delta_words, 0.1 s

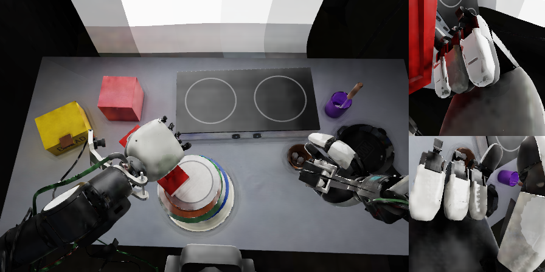R 212 642 225, -8 16 98, -2 -99 16, 23, tips 44 96 66, 46 47 72, 26 75 5, 39 74 -10, 51 73 -28. L -130 621 189, -3 100 9, 71 -4 70, 53, tips 17 -111 79, 18 -32 81, 18 -73 13, 35 -73 3, 51 -72 -7. Camera 870, -3 93 36, 100 4 0

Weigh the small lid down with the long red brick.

R right 0 open 6t500500500i500500500 L right 43 up 8 near 12 tipnear 2 cw 11 tipright 1 close 43t500500500m500500500
